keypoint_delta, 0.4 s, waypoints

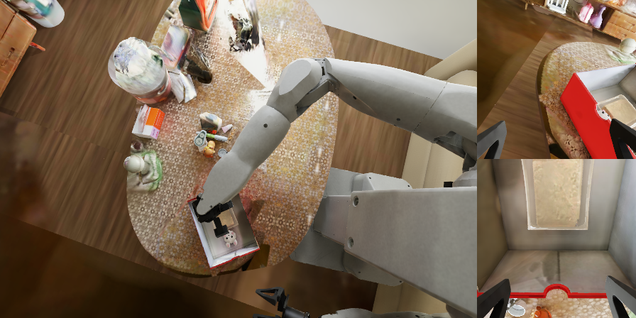R -86 833 -32, 1 100 0, -93 1 -37, 82. L 64 795 -353, -91 35 21, 11 -29 95, 89. Camera 980, 0 99 16, 100 0 0

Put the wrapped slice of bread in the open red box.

done
